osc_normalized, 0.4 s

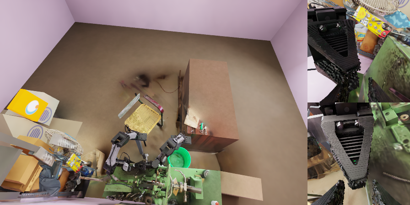R 287 -214 104, -4 86 -50, 92 -16 -35, 31. L 285 -189 93, 4 -100 0, -35 -1 -94, 23. Camera 468 -17 1470, -52 -4 -85, -7 100 0

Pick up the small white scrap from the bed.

[-0.004, -0.124, 0.009, -0.056, -0.023, -0.093, 0.31, -0.033, 0.141, 0.016, 0.017, 0.034, 0.014, 0.50]
